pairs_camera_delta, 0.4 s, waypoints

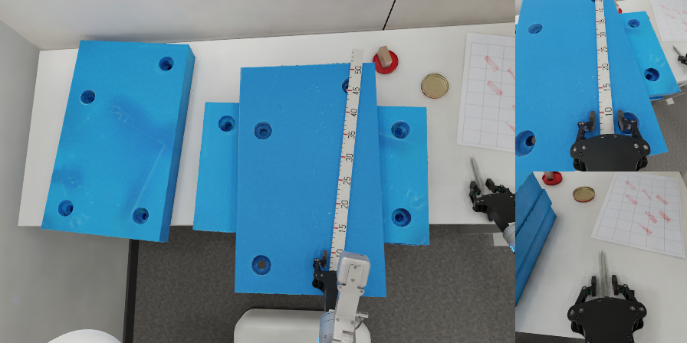R 518 36 834, -2 -61 79, 99 -14 -8, 29. L 157 177 715, 18 -53 83, 98 12 -13, 43. Camera 894, -11 -19 -98

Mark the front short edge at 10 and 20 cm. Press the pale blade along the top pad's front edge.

R: position x=+0 y=+2 z=+6 rotation rx=-0.1 ry=+0.0 rz=-0.1 grip=-4 | L: position x=+0 y=-2 z=+3 rotation rx=+0.6 ry=-0.3 rz=+0.1 grip=-6
